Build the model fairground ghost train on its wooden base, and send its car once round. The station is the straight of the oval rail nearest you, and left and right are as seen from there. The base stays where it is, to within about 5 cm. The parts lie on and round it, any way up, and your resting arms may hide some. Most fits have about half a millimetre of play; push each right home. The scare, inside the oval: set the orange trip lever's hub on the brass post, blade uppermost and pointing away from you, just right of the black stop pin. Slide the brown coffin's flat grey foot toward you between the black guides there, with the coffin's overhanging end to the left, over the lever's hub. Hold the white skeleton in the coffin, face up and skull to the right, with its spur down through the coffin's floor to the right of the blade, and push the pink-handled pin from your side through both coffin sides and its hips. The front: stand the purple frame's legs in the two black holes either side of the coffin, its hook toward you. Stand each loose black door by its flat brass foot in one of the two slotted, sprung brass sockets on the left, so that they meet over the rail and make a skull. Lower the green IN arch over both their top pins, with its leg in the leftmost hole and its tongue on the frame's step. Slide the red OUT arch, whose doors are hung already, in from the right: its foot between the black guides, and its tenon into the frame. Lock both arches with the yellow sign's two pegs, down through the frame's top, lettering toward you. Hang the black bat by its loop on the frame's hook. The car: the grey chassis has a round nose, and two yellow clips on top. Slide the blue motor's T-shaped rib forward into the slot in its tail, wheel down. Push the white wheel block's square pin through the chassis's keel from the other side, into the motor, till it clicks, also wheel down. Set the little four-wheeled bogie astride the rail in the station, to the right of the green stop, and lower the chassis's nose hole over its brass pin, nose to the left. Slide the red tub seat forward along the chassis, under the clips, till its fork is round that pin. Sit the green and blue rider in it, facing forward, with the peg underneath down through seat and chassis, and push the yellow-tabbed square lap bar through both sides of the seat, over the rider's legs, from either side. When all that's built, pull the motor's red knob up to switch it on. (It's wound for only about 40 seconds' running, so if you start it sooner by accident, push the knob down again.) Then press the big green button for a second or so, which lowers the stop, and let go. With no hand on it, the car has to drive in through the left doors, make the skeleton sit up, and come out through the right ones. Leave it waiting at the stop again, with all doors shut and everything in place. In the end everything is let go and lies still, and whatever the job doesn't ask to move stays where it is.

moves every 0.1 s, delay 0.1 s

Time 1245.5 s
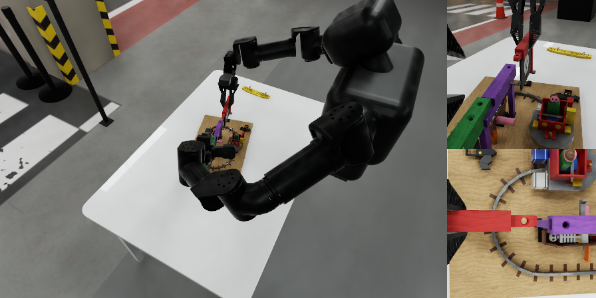C550 R506736517494597475403500524020e592648516 L489719455511550586499587450034e513648339

R496506497
R497505498
R499503500
hold
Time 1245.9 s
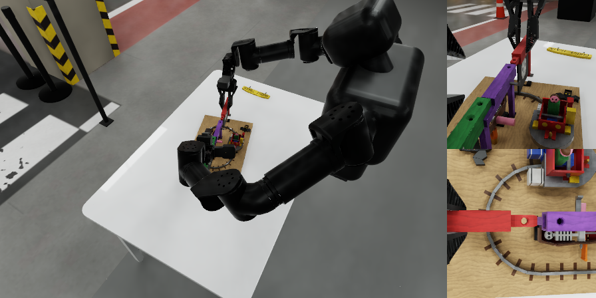C550 R505737515494597475403500524020e590649514 L489719455511550586499587450034e513648339

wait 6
R499501498
R498503497
R498504496
R499504496
R500502497
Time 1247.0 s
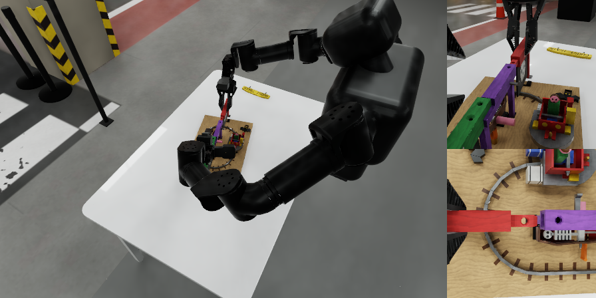C550 R504739515494597475403500524020e590649514 L489719455511550586499587450034e513648339

hold
hold
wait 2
R500500498
R499499497
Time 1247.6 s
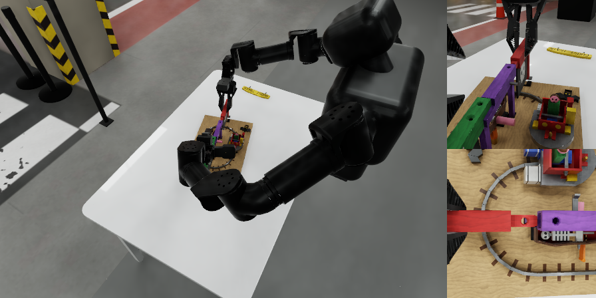C550 R504739514494597475403500524020e590649514 L489719455511550586499587450034e513648339

R499499496499500500490
R499499495
R499499496
R499499497
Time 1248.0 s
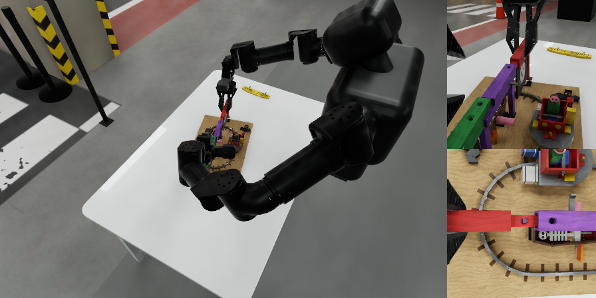C550 R504739513494597475403500524020e590649514 L489719455511550586499587450034e513648339

hold
hold
hold
hold
hold
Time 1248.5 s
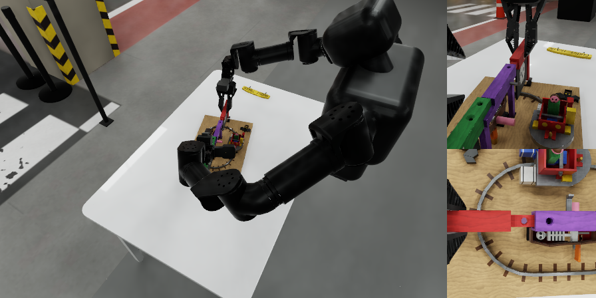C550 R504739512494597475403500524020e590649513 L489719455511550586499587450034e513648339

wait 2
R499500497
R498501494499500500490
R498500495
R500500498
hold
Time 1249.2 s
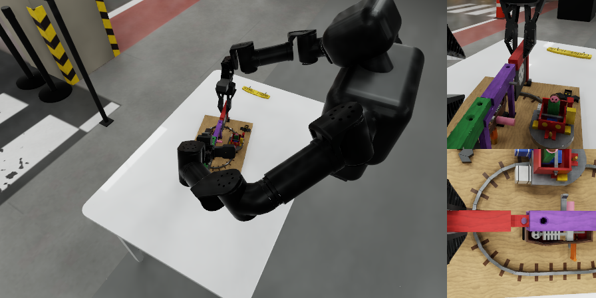C550 R504739511494596474403500524020e589650513 L489719455511550586499587450034e513648339

hold
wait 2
R500500498
R499501495
R499501495
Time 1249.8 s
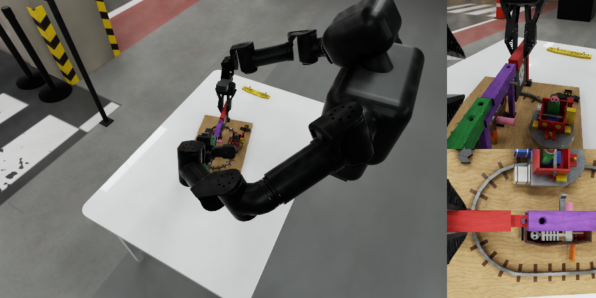C550 R504739510494596474403500524020e589650513 L489719455511550586499587450034e513648339

R499500497
R499500497
R499500498
R499500498
R499500498
R500500498
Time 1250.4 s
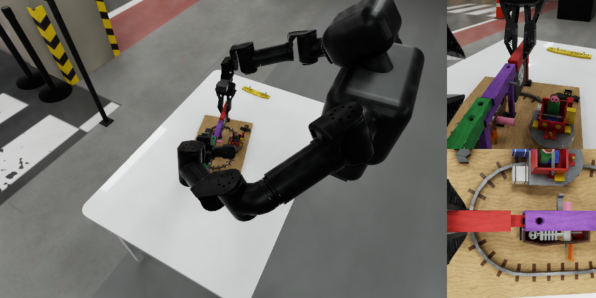C550 R503739510494596474403500524020e589650513 L489719455511550586499587450034e513648339

hold
hold
hold
hold
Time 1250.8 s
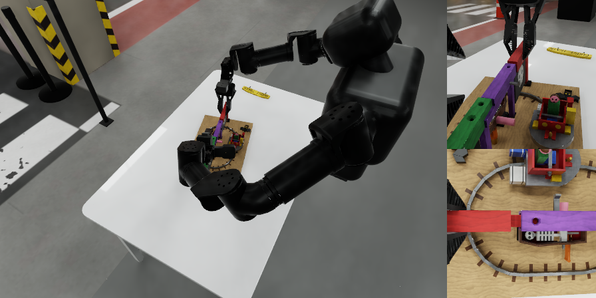C550 R503739509494596474403500524020e589650513 L489719455511550586499587450034e513648339

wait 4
R499501498
R498501495
R498500494
R498500492
R498500491
